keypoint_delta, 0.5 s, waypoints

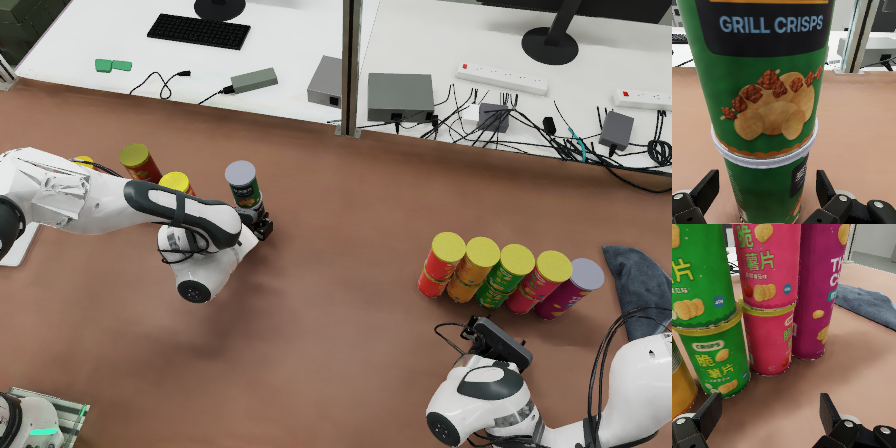R 390 1022 311, 60 47 65, 74 0 -68, 88. L -229 1037 638, 18 48 86, 98 -1 -20, 88. Camera 1083, 0 86 50, 100 0 0

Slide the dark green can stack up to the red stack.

R499499500497501503504501497 L502507506501501500501501501
